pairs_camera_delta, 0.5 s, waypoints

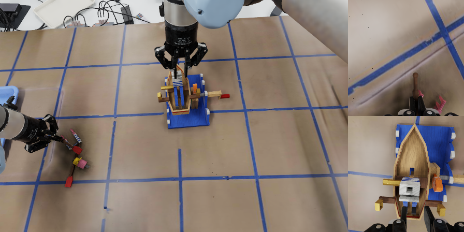R 18 -124 587, 1 55 83, 99 -11 7, 27. L -409 76 713, 18 30 94, 47 -86 19, 8. Camera 698, -5 -41 -91

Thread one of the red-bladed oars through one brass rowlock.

R: position x=+36 y=+102 z=-117 rotation rx=-11.8 ry=-38.9 rz=+6.9 grip=-6 | L: position x=+148 y=-82 z=-68 rotation rx=+11.5 ry=+12.4 rz=+10.9 grip=-8
